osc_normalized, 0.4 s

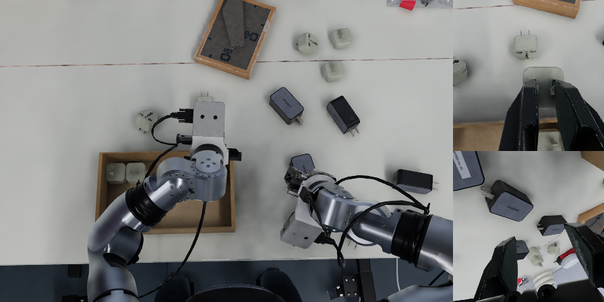R 268 -125 117, 51 10 -85, 29 92 27, 47. L 367 31 102, 74 -4 -68, -7 -100 -2, 14. Camera 54 11 917, 31 -1 -95, -2 -100 0

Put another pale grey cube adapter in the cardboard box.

[0.000, 0.000, 0.000, 0.000, 0.000, 0.000, -0.12, -0.182, 0.299, 0.056, -0.006, -0.086, 0.059, 1.00]
